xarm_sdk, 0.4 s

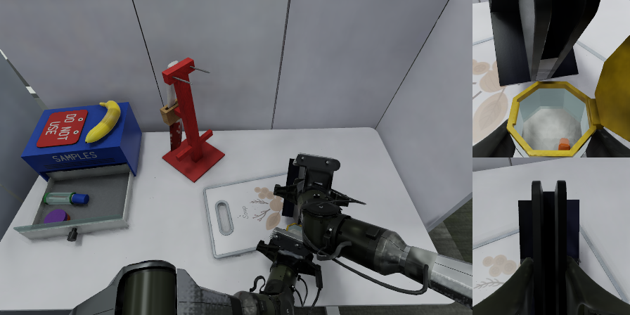R 321 -163 190, 76 -14 -63, -19 -98 0, 20. L 243 -145 57, 81 -36 -46, -41 -91 0, 51. Camera -11 -10 699, 63 2 -78, 1 -100 -2
right.set_servo_cartesian([320.9, -163.5, 190.1, -179.8, -51.1, -10.9])
right.set_gripper_position(168)
left.set_servo_cartesian([242.7, -145.0, 57.5, 180.0, -62.3, -24.3])
left.set_gripper_position(437)

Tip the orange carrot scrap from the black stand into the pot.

right.set_servo_cartesian([356.7, -170.4, 177.2, -180.3, -34.7, -9.8])
right.set_gripper_position(0)
left.set_servo_cartesian([242.9, -145.0, 57.5, 180.0, -62.3, -24.3])
left.set_gripper_position(92)
